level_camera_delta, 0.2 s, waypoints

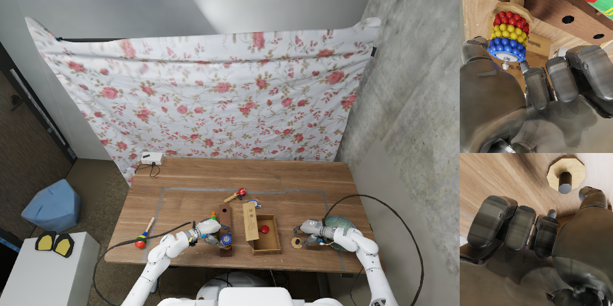R 378 1265 523, -16 99 -7, 36 -1 -93, 45, tips -62 -136 236, -59 -191 236, -29 -144 135, -8 -146 131, 11 -151 124. L -16 1187 486, 46 88 -11, 34 -6 94, 59, tips -74 132 225, -75 202 225, -32 151 125, -12 153 123, 9 160 116. Camera 1332, 0 75 67, 100 0 0

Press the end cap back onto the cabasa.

R500500500500500500499i500500500m500500500r500500500 L499501499500500501506t499499500i500501500
